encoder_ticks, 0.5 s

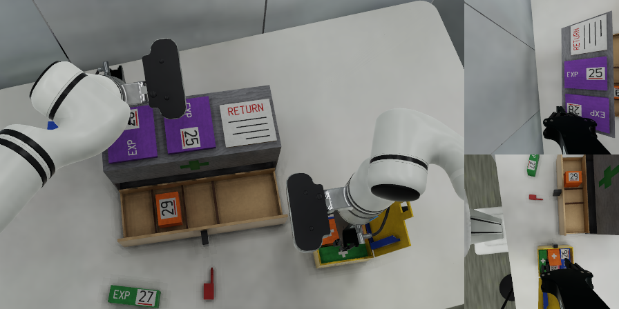R joints 53 86 -136 -93 67 84 -22, 290 -166 85, -1 0 -100, 100 -7 -1, 46. L joints -82 -88 157 47 97 49 -134, 559 128 160, 46 -4 -88, -88 6 -47, 0. Camera 164 37 900, 33 -7 -94, -22 -98 0
2649,3026,504,991,2812,2999,1802,46,1118,1049,3831,2581,3153,2610,527,0

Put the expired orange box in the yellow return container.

2809,3178,426,1171,2783,3109,1876,54,1118,1049,3831,2581,3153,2610,527,0
